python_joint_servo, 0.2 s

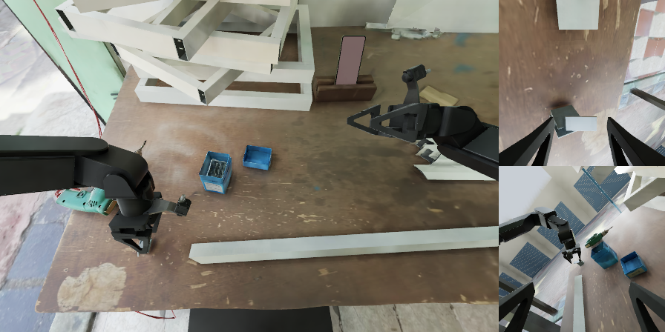R joints -43 49 71 -64 -126 69 47, 523 -203 210, 1 100 -1, 70 -1 -71, 99. L joints 64 -52 -111 99 74 -39 -67, 326 256 63, -49 2 -87, -87 -3 49, 55. Torso joints 14. Base. Camera 217 25 560, 51 1 -86, 0 -100 -2
right.servo_j([-0.744, 0.855, 1.243, -1.122, -2.202, 1.210, 0.820])
right.gripper.move(0.099)
left.servo_j([1.120, -0.908, -1.940, 1.732, 1.288, -0.677, -1.170])
left.gripper.move(0.055)
torso.move(0.014)
base.move(0.000, 0.000, 0.000)

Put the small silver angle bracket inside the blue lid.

right.gripper.move(0.100)
left.servo_j([1.114, -0.907, -1.941, 1.730, 1.284, -0.677, -1.167])
left.gripper.move(0.056)
